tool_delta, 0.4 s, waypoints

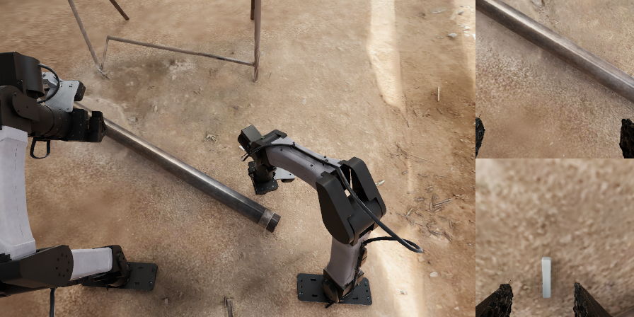R 80 788 363, 0 100 2, 26 2 -97, 45. L -358 510 380, 0 87 50, 100 1 -2, 94. Camera 822, 1 86 51, 100 -1 0

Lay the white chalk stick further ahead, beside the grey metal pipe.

R502505519498499500499
